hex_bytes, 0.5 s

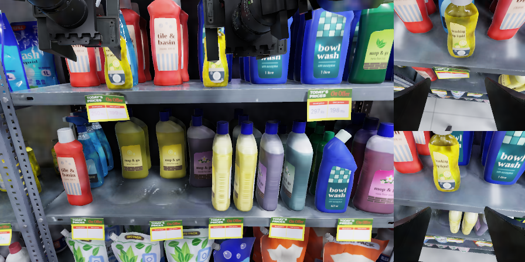R 80 -6 448, -5 11 99, 100 -5 6, 86. L -205 -14 449, -6 30 95, 100 0 6, 87. Camera 76, -1 33 94, 100 2 0

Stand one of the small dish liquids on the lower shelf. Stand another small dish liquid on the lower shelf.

7FF80186E7F280380400182F87081081B8757F2000
